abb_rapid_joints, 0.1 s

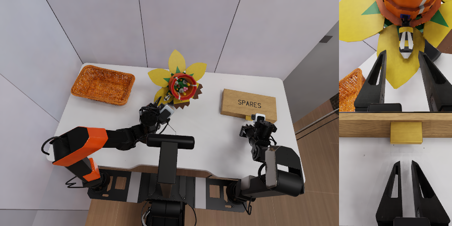R joints -11 86 -15 -34 4 -2, 303 -378 30, 76 -9 -64, -12 -99 0, 13. L joints -62 94 -45 -39 44 27, 305 44 197, 94 -27 -21, -34 -76 -55, 38. Camera -106 -4 889, 46 2 -89, 8 -100 1
T_ROB_R: MoveAbsJ [-10.9,85.7,-14.9,-33.7,3.6,-1.7], vmax, fine, tool0;
T_ROB_R: g_MoveTo 13.0;
T_ROB_L: MoveAbsJ [-61.7,94.1,-45.4,-38.7,44.0,27.4], vmax, fine, tool0;
T_ROB_L: g_MoveTo 38.5;

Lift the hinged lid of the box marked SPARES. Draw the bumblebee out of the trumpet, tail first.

T_ROB_R: MoveAbsJ [-10.7,90.0,-15.6,-37.1,3.6,-1.6], vmax, fine, tool0;
T_ROB_R: g_MoveTo 12.3;
T_ROB_L: MoveAbsJ [-59.8,96.8,-47.5,-39.5,42.0,27.9], vmax, fine, tool0;
T_ROB_L: g_MoveTo 38.6;
